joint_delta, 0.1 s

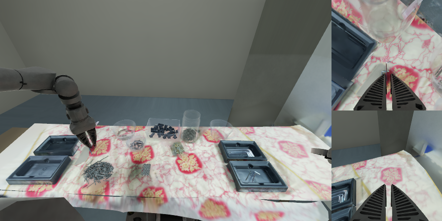R joints -139 -33 65 -138 86 -56 -28, 112 -572 137, 71 -28 -65, -37 -93 0, 12. L joints -12 60 120 -70 -172 42 60, 267 411 20, 0 -1 -100, 62 -79 1, 13. Base. Camera -233 26 557, 84 -1 -54, -1 -100 0

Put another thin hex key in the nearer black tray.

R500500500500500500500501 L490493529503498498483501 B500500500
